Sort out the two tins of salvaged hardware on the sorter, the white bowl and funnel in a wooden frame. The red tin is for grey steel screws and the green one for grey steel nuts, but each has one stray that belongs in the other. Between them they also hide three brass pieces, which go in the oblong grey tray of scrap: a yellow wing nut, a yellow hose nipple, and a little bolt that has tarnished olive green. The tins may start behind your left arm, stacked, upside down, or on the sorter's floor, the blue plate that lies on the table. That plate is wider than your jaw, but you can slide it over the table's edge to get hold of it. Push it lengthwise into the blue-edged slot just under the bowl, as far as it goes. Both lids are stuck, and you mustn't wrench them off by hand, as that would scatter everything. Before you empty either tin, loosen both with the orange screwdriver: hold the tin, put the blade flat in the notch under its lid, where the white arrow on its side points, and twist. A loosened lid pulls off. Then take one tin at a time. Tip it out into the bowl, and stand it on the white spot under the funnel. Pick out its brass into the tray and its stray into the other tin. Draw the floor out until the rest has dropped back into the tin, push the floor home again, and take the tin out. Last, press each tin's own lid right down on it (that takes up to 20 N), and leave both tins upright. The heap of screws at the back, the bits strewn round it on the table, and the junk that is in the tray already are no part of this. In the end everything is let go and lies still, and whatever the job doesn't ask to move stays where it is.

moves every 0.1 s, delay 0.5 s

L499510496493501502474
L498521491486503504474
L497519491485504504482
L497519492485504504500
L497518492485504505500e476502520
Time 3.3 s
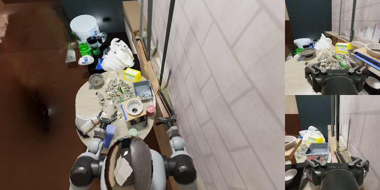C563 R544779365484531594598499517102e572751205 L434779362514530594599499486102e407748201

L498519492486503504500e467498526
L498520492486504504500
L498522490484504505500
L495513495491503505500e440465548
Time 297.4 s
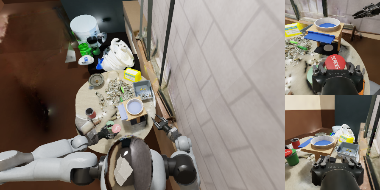C563 R520768346444538574580500560037e575747202 L450785327562562548562498422071e349674253

L465501511e503488503
L465503510
L465503511
L464504512
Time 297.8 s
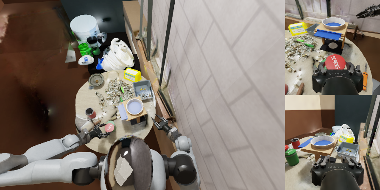C563 R520768346444538574580500560037e575747202 L439783328562562548562498422071e351665250

L464504513
L465503513
L466502513
L466503513
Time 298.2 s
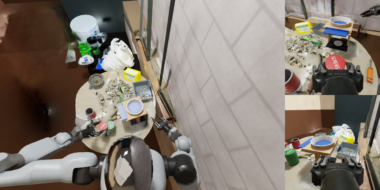C563 R520768346444538574580500560037e575747202 L426782331562562548562498422071e353660249

L465503513
L465503513
L478501509
L481501508
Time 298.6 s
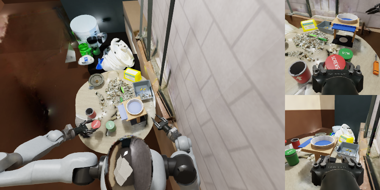C563 R520768346444538574580500560037e575747202 L412784334562562548563498422071e352660249

L482500507
L478501508
L487500505
L491500505
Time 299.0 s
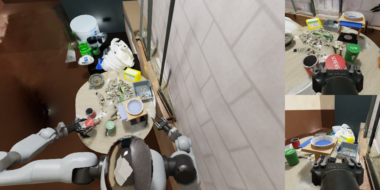C563 R520768346444538574580500560037e575747202 L397786339562562548563498422071e352663250

L491499505
L490499505
L491500504
L493500504
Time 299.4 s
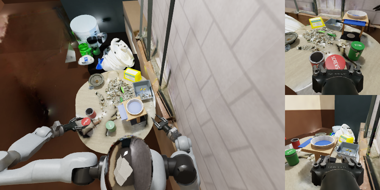C563 R520768346444538574580500560037e575747202 L390786341562562548563498422071e351665251

L493499504
L493499504
L494499503
L497499502
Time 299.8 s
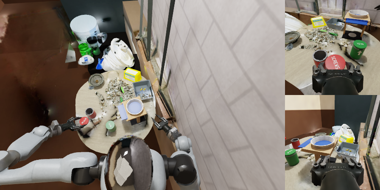C563 R520768346444538574580500560037e575747202 L386787342562562548563498422071e351667251

L499499502
L501499501
L501498501
L501498501
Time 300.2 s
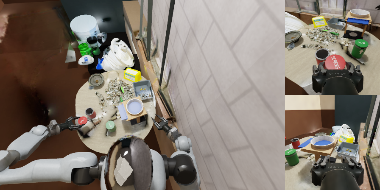C563 R520768346444538574580500560037e575747202 L384787343562562548563498422071e350668252

L501498501
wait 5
L504501513
L509502526
L511502533
L509503532
L508503533
